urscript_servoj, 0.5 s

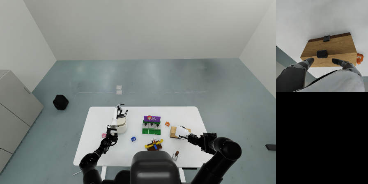R joints 133 -40 -87 108 -118 -25 -14, 402 -315 91, 25 -30 -92, 48 87 -15, 39, tips -25 131 202, -32 185 214, -39 127 163, -60 130 156, -81 134 150. L joints -42 20 -39 -64 45 34 -24, 576 139 252, 41 -86 30, 79 50 37, 49, tips 28 107 189, 29 190 199, 37 127 148, 58 132 141, 79 136 135. Camera -72 22 1126, 69 1 -73, -2 -100 -3
servoj([2.3221, -0.6963, -1.5132, 1.8936, -2.0637, -0.4371, -0.2401]) # right
rq_move(149) # right
set_thumb([-0.025, 0.131, 0.202]) # right
set_index([-0.032, 0.185, 0.214]) # right
set_middle([-0.039, 0.127, 0.163]) # right
set_ring([-0.060, 0.130, 0.156]) # right
set_little([-0.081, 0.134, 0.150]) # right
servoj([-0.7368, 0.3521, -0.6819, -1.1255, 0.7790, 0.5938, -0.4235]) # left
rq_move(118) # left
set_thumb([0.028, 0.107, 0.189]) # left
set_index([0.029, 0.190, 0.199]) # left
set_middle([0.037, 0.127, 0.148]) # left
set_ring([0.058, 0.132, 0.141]) # left
set_little([0.079, 0.136, 0.135]) # left

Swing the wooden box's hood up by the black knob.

servoj([2.1799, -0.7195, -1.4381, 1.8169, -2.1145, -0.4311, -0.2735]) # right
rq_move(136) # right
set_thumb([-0.025, 0.132, 0.202]) # right
rq_move(104) # left
set_thumb([0.028, 0.108, 0.189]) # left
